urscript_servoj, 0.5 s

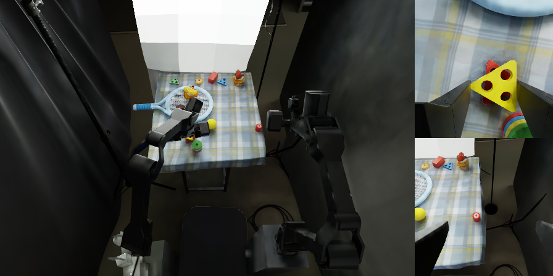R joints -1 70 74 -45 -1 1, 352 -253 283, 76 1 -65, -2 -100 -3, 86. L joints -22 121 89 -41 -11 -30, 443 110 31, 34 8 -94, 18 -98 -2, 41. Camera -132 23 927, 53 0 -85, -1 -100 0
servoj([-0.0174, 1.2199, 1.2937, -0.7767, -0.0190, 0.0252]) # right
rq_move(0) # right
servoj([-0.3811, 2.1155, 1.5487, -0.7100, -0.1947, -0.5307]) # left
rq_move(135) # left

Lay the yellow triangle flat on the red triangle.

servoj([-0.3813, 2.1287, 1.5280, -0.6770, -0.1950, -0.5260]) # left
rq_move(170) # left
